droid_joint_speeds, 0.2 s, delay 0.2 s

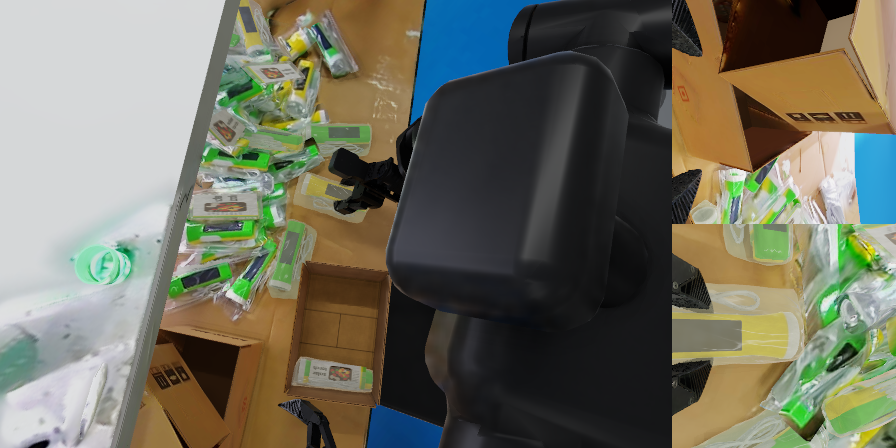R joints 29 -21 17 -110 -33 37 -27, 250 -199 46, 50 1 -87, 2 -100 0, 41. L joints 73 23 18 -139 25 9 -2, 224 301 260, 80 -13 -58, -14 -99 2, 95. Camera 156 101 1065, 7 -22 -97, -94 -33 0

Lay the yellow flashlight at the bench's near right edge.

[0.19, -0.30, -0.36, -0.05, -0.18, -0.02, 0.33, 0.72, 0.00, 0.00, 0.00, 0.00, 0.00, 0.00, 0.00, 0.00]
